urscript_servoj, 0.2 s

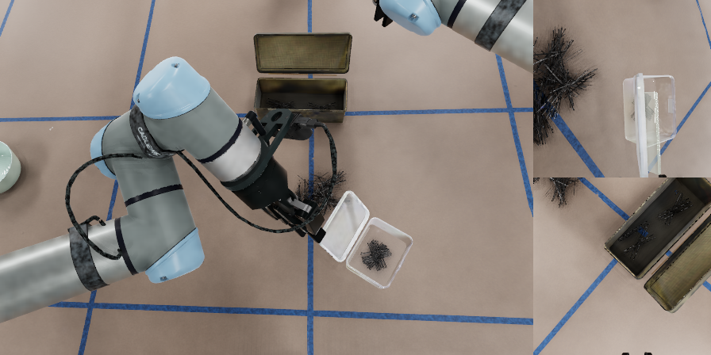R joints 52 -32 66 -93 123 -81, 678 -136 182, 0 0 -100, 78 63 0, 16. L joints -29 -127 -86 -133 -136 -55, 316 -5 113, -32 -52 -79, -42 -67 61, 34. Camera 160 -4 706, 38 11 -92, 3 -99 -10
servoj([0.8999, -0.5568, 1.1530, -1.6145, 2.1503, -1.4079]) # right
rq_move(208) # right
servoj([-0.5100, -2.2185, -1.4945, -2.3155, -2.3689, -0.9670]) # left
rq_move(156) # left

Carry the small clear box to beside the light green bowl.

rq_move(209) # right
servoj([-0.4858, -2.2470, -1.4189, -2.3911, -2.3672, -0.9885]) # left
rq_move(165) # left
